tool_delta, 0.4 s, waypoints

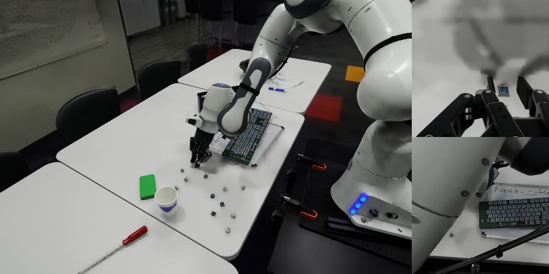R -57 671 709, -30 94 -16, 50 1 -87, 34. Camera 689, -1 60 80, 100 2 0

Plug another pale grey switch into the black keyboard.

R502501499499500500501
